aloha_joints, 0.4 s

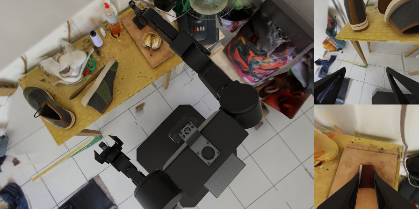R joints -49 19 20 -41 -27 3 54, 780 -322 24, 55 2 -84, 3 -100 0, 34. L joints -24 -10 6 119 3 2 -39, 423 289 21, 83 12 -54, 5 -99 -14, 99. Torso joints 80. Base. Camera 242 76 1106, 11 -12 -99, -72 -70 0
[-0.422, -0.176, 0.108, 2.074, 0.058, 0.033, -0.679, 0.99, -0.857, 0.331, 0.354, -0.708, -0.480, 0.060, 0.937, 0.34, 0.080, 0.000, 0.000, 0.000]

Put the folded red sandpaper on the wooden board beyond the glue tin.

[-0.422, -0.176, 0.108, 2.074, 0.058, 0.033, -0.679, 0.99, -0.861, 0.330, 0.355, -0.707, -0.480, 0.062, 0.936, 0.24, 0.080, 0.000, 0.000, 0.000]
